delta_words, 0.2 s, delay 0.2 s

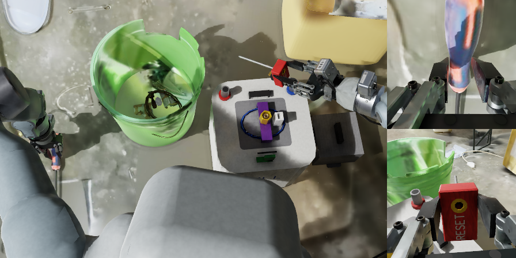R 217 1089 526, -80 35 49, 51 -5 86, 40. L -422 1432 397, 1 98 -19, 99 1 10, 26. Camera 1450, 0 95 32, 100 0 0

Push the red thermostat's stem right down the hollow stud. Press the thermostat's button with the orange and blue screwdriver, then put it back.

R left 16 up 26 near 12 tipnear 4 ccw 8 tipright 15 close 40 L right 0 close 26
